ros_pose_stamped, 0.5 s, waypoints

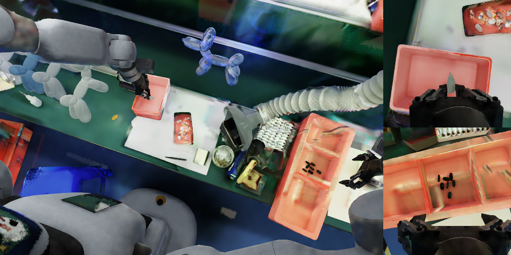R 437 -671 150, 4 10 -99, 94 -35 0, 100. L 512 123 77, 3 -14 -99, -97 -23 1, 16. Camera 144 -198 966, 31 11 -94, 33 -95 0
right_pose: {position: {x: 0.4373, y: -0.6713, z: 0.1496}, orientation: {x: -0.820, y: -0.570, z: -0.043, w: 0.028}}
right_gripper: {position: 0.1004}
left_pose: {position: {x: 0.5124, y: 0.1228, z: 0.0768}, orientation: {x: 0.783, y: -0.618, z: 0.055, w: 0.048}}
left_gripper: {position: 0.0164}

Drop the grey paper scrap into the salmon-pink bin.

right_pose: {position: {x: 0.4375, y: -0.6712, z: 0.1503}, orientation: {x: -0.820, y: -0.570, z: -0.041, w: 0.029}}
right_gripper: {position: 0.1017}
left_pose: {position: {x: 0.5128, y: 0.1219, z: 0.0481}, orientation: {x: 0.781, y: -0.621, z: 0.055, w: 0.045}}
left_gripper: {position: 0.0143}
